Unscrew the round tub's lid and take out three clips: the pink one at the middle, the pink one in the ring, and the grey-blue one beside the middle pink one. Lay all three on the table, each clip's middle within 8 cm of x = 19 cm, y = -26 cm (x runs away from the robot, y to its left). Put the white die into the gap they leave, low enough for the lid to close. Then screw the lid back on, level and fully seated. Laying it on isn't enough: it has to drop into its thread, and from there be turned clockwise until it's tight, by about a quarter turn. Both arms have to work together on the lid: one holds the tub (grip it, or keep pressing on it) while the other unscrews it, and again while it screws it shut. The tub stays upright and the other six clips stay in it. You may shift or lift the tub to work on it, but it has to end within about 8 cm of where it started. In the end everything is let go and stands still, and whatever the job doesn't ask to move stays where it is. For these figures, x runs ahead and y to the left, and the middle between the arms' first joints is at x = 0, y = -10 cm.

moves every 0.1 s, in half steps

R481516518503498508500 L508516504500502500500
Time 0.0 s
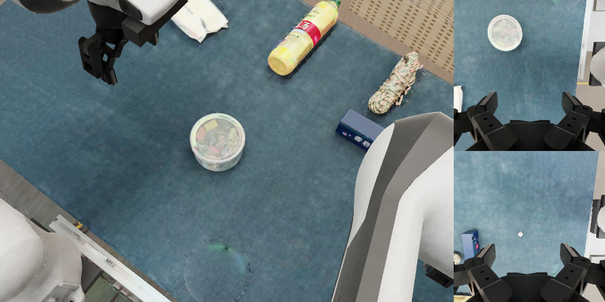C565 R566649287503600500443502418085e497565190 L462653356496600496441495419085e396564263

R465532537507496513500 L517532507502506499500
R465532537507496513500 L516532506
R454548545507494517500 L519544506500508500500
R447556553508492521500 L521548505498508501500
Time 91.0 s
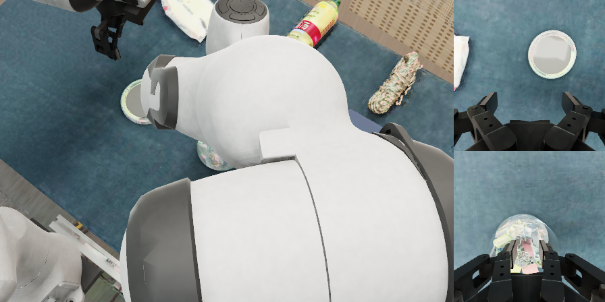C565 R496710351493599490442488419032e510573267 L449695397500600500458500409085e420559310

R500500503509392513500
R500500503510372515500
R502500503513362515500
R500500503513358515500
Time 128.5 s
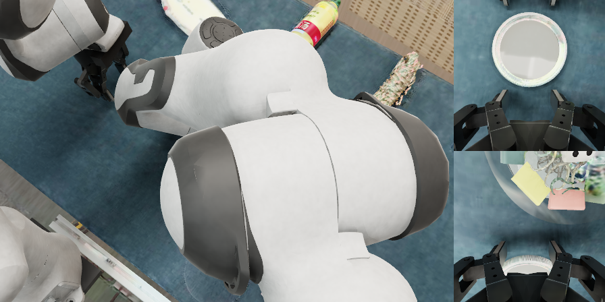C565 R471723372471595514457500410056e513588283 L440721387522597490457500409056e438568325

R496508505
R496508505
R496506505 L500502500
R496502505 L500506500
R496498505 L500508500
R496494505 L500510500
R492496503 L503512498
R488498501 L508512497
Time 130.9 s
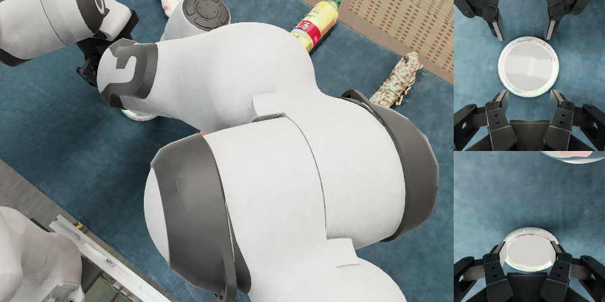C565 R464712378469594516459501409056e511585281 L444710387518598491456500410056e428562316

R550414460496486501500 L543422457500478500500
R575434447498478504500 L561440441501472502500
R570458443498480504500 L554464449501476502500
R577476435496478505500 L559482445503474505500
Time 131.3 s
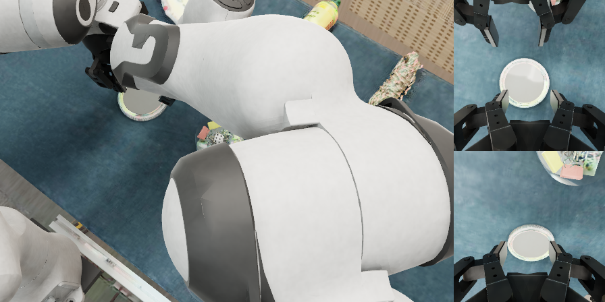C565 R471704377466593514467502406056e516580276 L451700380519598493466500406056e413558305

R576484431497474507500 L558494447503468510500
R562486436497474507500 L549500455504470512500
R568486434497472507500 L552502453504470512500
R572484432496470508500 L553502450502466513500
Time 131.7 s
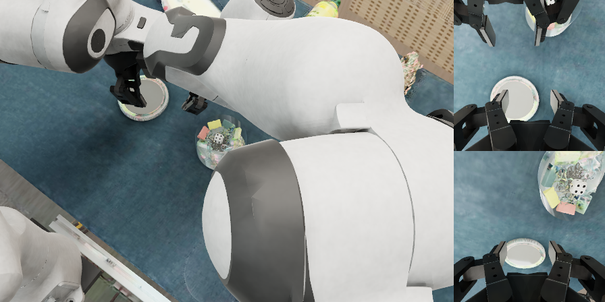C565 R481704372460591509480502402056e522578274 L460700371515599496478500402056e411558301

R560484435497474507500 L544502459503470510500
R564484435497472507500 L549502455501468512500
R567486432497470507500 L552502453502466513500
R557486435496474508500 L545502460501470512500
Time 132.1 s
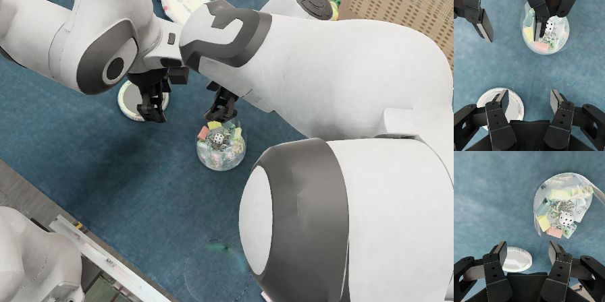C565 R490704367455589504495502400056e528578272 L469700364510600498493499400056e414557299

R561486434496474508500 L550504457501468512500
R560486435496474508500 L549506458501468512500
R554486437495474506500 L545508460501470512500
R547488442496478505500 L539510465501474512500
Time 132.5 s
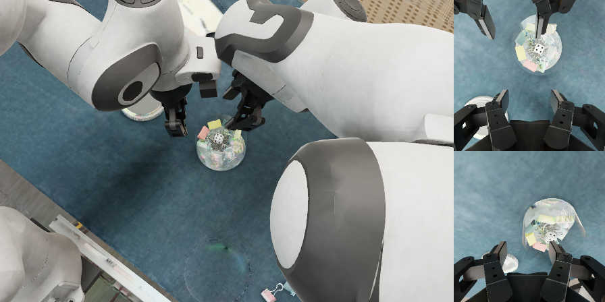C565 R499705363451587498507502400056e533577271 L478700357506600500506500400056e416557297

R539488448495480503500 L531512471498478511500
R532488452495482503500 L525514477498480511500
R527488456494484502500 L520516483498482511500
R525494463496488501500 L517522490498486511500
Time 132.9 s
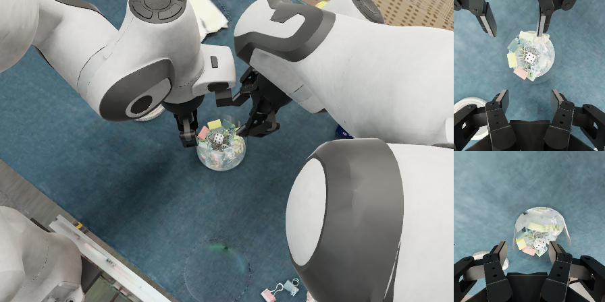C565 R503705360449586494515502401056e535577270 L481700352504600501514501401056e417557296

R521498468494490499500 L514526495497490510500
R520504469496492498500 L512532499497490510500
R517510468493492497500 L513536501497492510500
R517514468493492497500 L516538501497492510500
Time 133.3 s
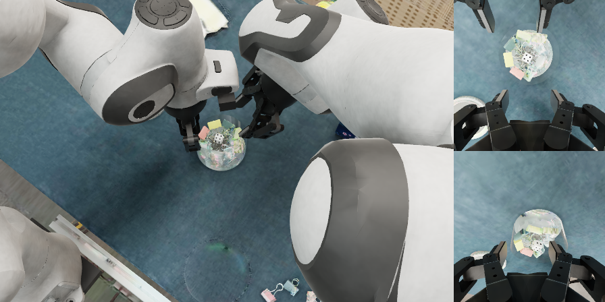C565 R504706359448585494517503401056e536578270 L482701351503600501517500401056e419557297

R518514470493492497500 L518534502499492508500
R519510472493494497500 L518530504499492506500
R519506474495494496500 L516526506499494506500
R517502476495496496500 L515522507499494506500
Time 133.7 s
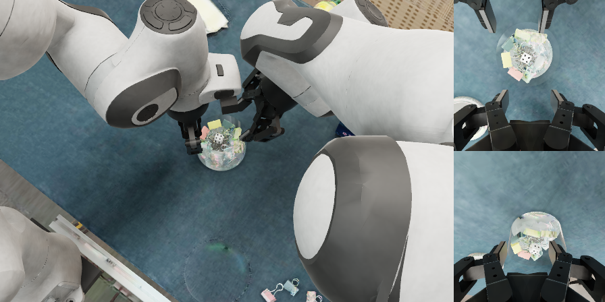C565 R504707358448585493518502402056e537578271 L482703350502600500518500402056e421557298

R517500476495496496500 L515520507499494506500
R515500477495496496500 L516518506499496506500
R514498478495496496500 L513518505
R507496483 L507518503
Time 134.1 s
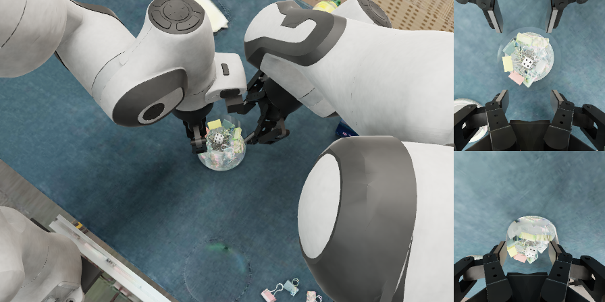C565 R506708357449585491520501402056e537578271 L484704351501600500519500402056e423558299

R501496487 L501514502
R496496491 L498508501
R497496492
R499496496 L499494498
